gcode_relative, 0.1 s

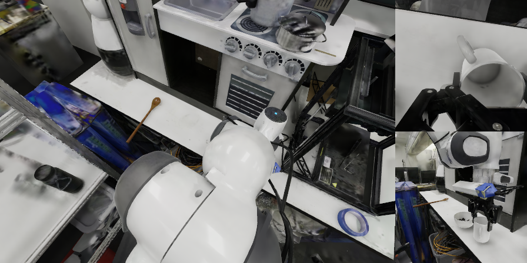R 398 -175 74, -2 1 -100, 13 99 1, 70. Camera 30 -37 857, 50 14 -86, 26 -97 0

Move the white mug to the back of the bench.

G91 G1 X0.1 Y0.0 Z14.4 A0.0 B0.0 C0.0 S30.0
